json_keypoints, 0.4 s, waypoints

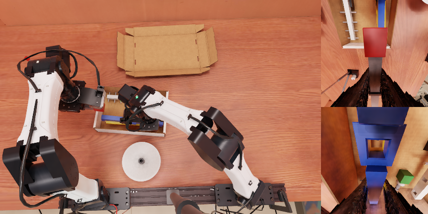R 271 68 31, 1 -3 -100, 100 -4 1, 26. L 307 300 153, -2 -1 -100, -99 11 2, 20. Camera 38 30 885, 33 0 -95, -3 -100 -1
{"right": {"points": [270.2, 71.5, 151.2, 248.5, 69.3, 31.0, 294.3, 67.3, 31.5]}, "left": {"points": [309.3, 301.7, 272.8, 287.2, 302.2, 153.2, 326.9, 298.0, 152.5]}}

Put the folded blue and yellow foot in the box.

{"right": {"points": [270.3, 81.4, 146.4, 261.8, 74.3, 26.5, 281.7, 73.4, 26.8]}, "left": {"points": [309.2, 301.8, 273.1, 293.4, 301.6, 153.3, 320.4, 298.7, 152.8]}}
